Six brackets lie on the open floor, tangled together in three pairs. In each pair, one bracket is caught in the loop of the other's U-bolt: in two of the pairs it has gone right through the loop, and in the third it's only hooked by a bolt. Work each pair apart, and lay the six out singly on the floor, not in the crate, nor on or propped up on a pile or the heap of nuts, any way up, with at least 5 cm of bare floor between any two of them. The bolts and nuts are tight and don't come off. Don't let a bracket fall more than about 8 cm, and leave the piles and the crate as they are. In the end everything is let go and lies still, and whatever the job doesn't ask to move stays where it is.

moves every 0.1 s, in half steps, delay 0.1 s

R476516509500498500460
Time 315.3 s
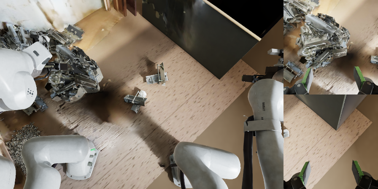C570 R627669332505587549600499492088e564617196 L407669346502588548600500495087e415627196

R453532518498498501460
R430544526498498501460
R417548535500498500460
R412548539501498502470
R410548540501498502477
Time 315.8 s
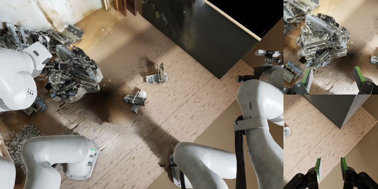C570 R617677335505589546600497495027e564617196 L407669346502588548600500495087e415627196

R413548541500498504494
R414548543499498507500
R415548544499498507500
R416548546498498510500
R416550546496498511500
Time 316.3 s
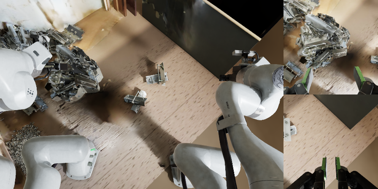C570 R601687342502590544600499498021e566614200 L407669346502588548600500495087e415627196

R416550548496498511500
R438534538497500508500
R438534538495500509500
R435538539494500511500
R426542544493498512500
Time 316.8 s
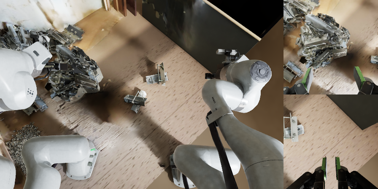C570 R590695346498591541600502500021e569610207 L407669346502588548600500495087e415627196

R419548549489498514500
R417550554487498515500
R419548558485498516500
R421546563486496518500
R422546565484496518500
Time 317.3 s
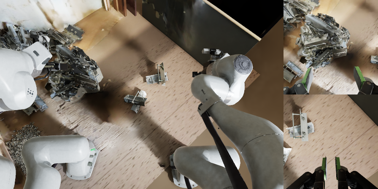C570 R576705352490594533599510503021e573605220 L407669346502588548600500495087e415627196

R422546565483496519500
R425548566483496519500
R428550567481494520500
R430550568481492520500
R431552570477490522500
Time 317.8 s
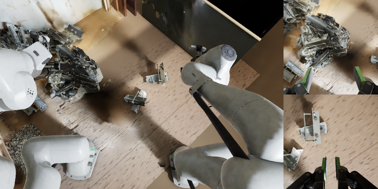C570 R562715360478595522598521504021e573601240 L407669346502588548600500495087e415627196

R433552569477490522500
R437548569476490520500
R452536558483492515500
R463530557484494514500
R471522551487494515500
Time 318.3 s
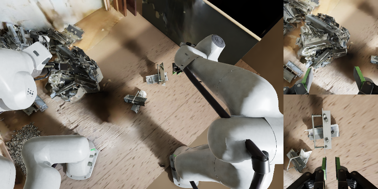C570 R552724369469595508595531505021e569601261 L407669346502588548600500495087e415627196

R476516547490494516500
R479514545491496513500
R481512540493496512500
R481508535494496511500
R484506532494496511500
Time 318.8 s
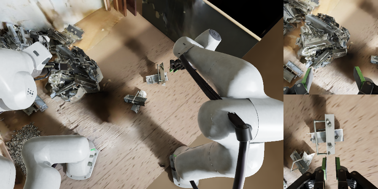C570 R549728374464593501593536505021e566604272 L407669346502588548600500495087e415627196

R486504531496498511500
R488504530495498509500
R489504527495498509500
R489500523497498508500
R491498519499498507500
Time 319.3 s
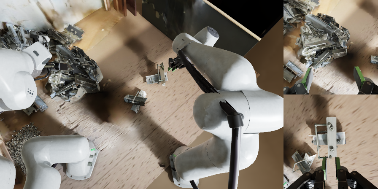C570 R548730377462592498592538505021e564606277 L407669346502588548600500495087e415627196

R494494516500500509500
R495492513502500508500
R494490511502500508500
R496490511501500506500
R498492510
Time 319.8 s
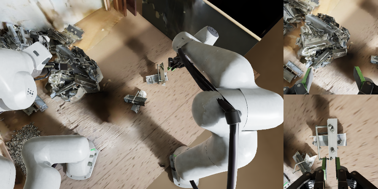C570 R547730378460592498592540505021e564607278 L407669346502588548600500495087e415627196

R499496507
R500500504
hold
hold
hold
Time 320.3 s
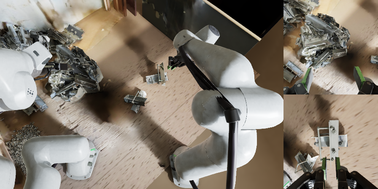C570 R547730379459591498591541505021e564607279 L407669346502588548600500495087e415627196

hold
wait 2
R485524501
R472548502500498500500
R472550502
R470560503
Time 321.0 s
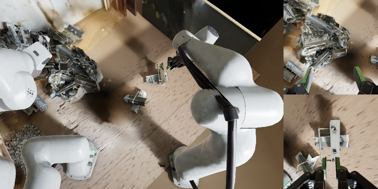C570 R545733378457590497590543505021e563608281 L407669346502588548600500495087e415627196

R474558506
R479548508
R481542507
R483536506
R486532507
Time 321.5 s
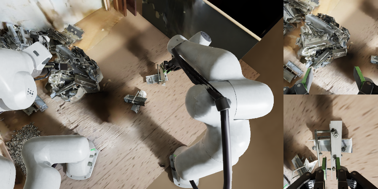C570 R541742378458590496590543505021e561611286 L407669346502588548600500495087e415627196

R487526506
R489524505
R489522505
R487522506
R487524506
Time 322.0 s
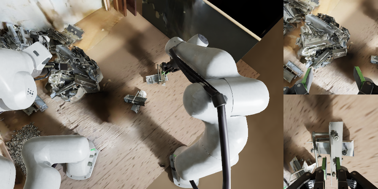C570 R539745378457590496590543505021e560612288 L407669346502588548600500495087e415627196

R490520507
R492514506
R496510506
R496506506
R496504506
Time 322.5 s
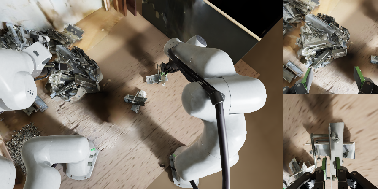C570 R538747378457590496590543505021e559613289 L407669346502588548600500495087e415627196

R496504506
R495504504
R496504500
R499504498
R501502497
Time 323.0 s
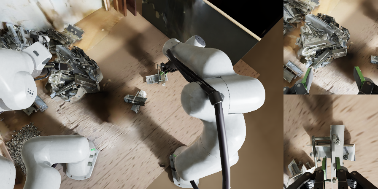C570 R537748379459591497591541506021e559613290 L407669346502588548600500495087e415627196

R503500496
R503500496
R503498496
R503498496
R503498496
R503498496
R503498496500500500480
R502498495500500500480
R500498496500500500481
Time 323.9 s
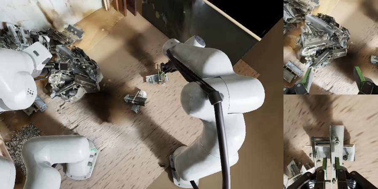C570 R538748379459591497591541506005e559613290 L407669346502588548600500495087e415627196

R500498496
R500498496
R500498496
R500498496
R500498496
R500498496
R500498496
R487488495499496487497
R472476493498494472497
R459468493497492460497
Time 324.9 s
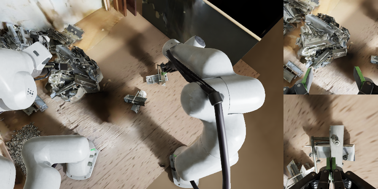C570 R537748379462592497592538506005e557612288 L407669346502588548600500495087e415627196

R450458492498490453497
R448452498498490453497
R455446503499492452497
R463444511501492451497
R466442516499492452497
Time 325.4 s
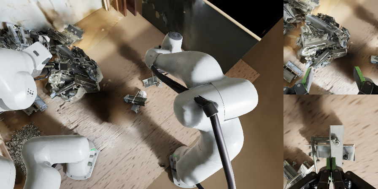C570 R527744374491599493599510513005e551611284 L407669346502588548600500495087e415627196

R482452522505490449497
R499462527508488447497
R514474531515488447497
R522482532517486446497
R522488534516486444497
